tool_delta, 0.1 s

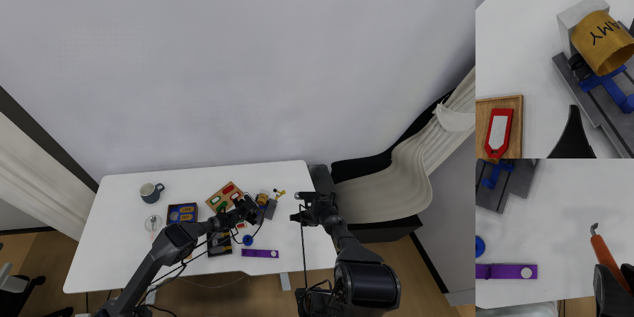R 245 826 335, 0 97 25, 100 0 -2, 12. L 45 977 461, 49 68 55, 63 16 -76, 57. Camera 1058, -2 79 62, 100 2 0

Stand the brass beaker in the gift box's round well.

R500500500500500500488 L533517501520526472501
